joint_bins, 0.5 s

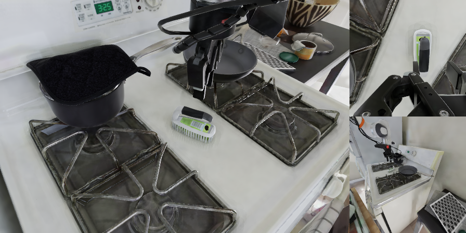R joints 16 -1 2 -129 0 129 7, 495 164 141, 0 0 -100, -19 98 0, 44. Camera 332 509 420, 39 -60 -69, -82 -57 3

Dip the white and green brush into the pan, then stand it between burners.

done
